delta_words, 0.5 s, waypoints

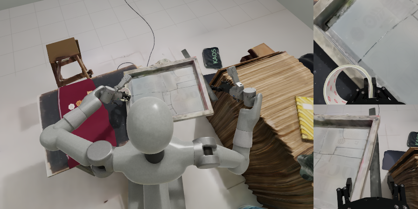R 386 983 678, -36 60 72, 90 1 44, 71. L -193 1119 677, 33 82 47, 83 -2 -56, 7. Camera 1244, 0 88 48, 100 0 0

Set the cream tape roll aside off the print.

L left 86 down 13 away 30 tipnear 1 ccw 4 tipleft 2 close 7
